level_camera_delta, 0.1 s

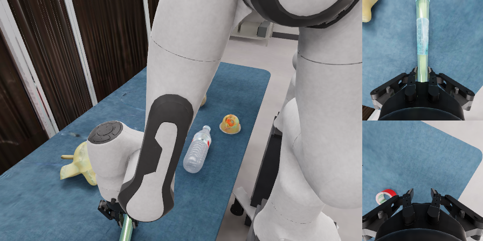R 170 467 1212, 1 100 0, 100 -1 -4, 50. L -147 631 359, 0 100 0, 100 0 -4, 27. Camera 662, 0 61 79, 100 0 0

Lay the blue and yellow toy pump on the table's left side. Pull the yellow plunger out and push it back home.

R500500500500500500501 L500500500500500500540
